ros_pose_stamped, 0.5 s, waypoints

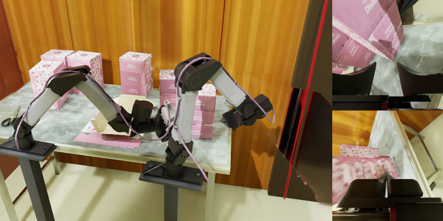R 294 -451 92, 81 35 -47, -25 -53 -81, 0. L 213 -254 74, 70 -68 -21, -68 -55 -49, 64. Camera -822 -501 760, 84 23 -50, 26 -97 0
right_pose: {position: {x: 0.2940, y: -0.4509, z: 0.0919}, orientation: {x: -0.795, y: 0.321, z: -0.364, w: 0.364}}
right_gripper: {position: 0.0000}
left_pose: {position: {x: 0.2133, y: -0.2539, z: 0.0740}, orientation: {x: 0.621, y: -0.465, z: 0.625, w: 0.078}}
left_gripper: {position: 0.0644}

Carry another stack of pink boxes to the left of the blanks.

right_pose: {position: {x: 0.3004, y: -0.4486, z: 0.0846}, orientation: {x: -0.804, y: 0.311, z: -0.350, w: 0.366}}
right_gripper: {position: 0.0002}
left_pose: {position: {x: 0.2268, y: -0.2619, z: 0.0666}, orientation: {x: 0.618, y: -0.469, z: 0.626, w: 0.079}}
left_gripper: {position: 0.0636}
